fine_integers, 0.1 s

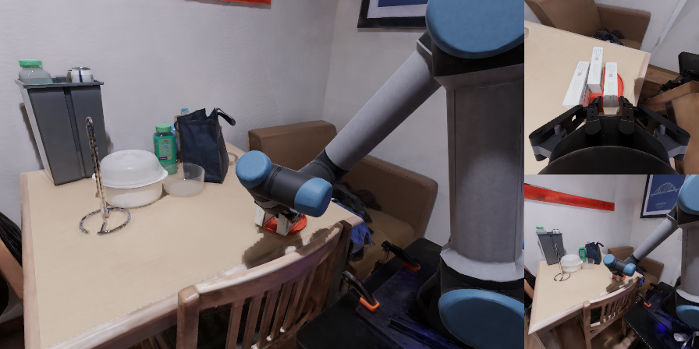R 433 95 67, 21 -63 -75, -95 -32 0, 39. Camera -61 643 526, 67 -61 -41, -65 -76 6
43263,9524,6748,21174,-15108,8050,3872

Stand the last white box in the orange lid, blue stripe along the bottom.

42549,11712,10698,21183,-15119,8090,4258
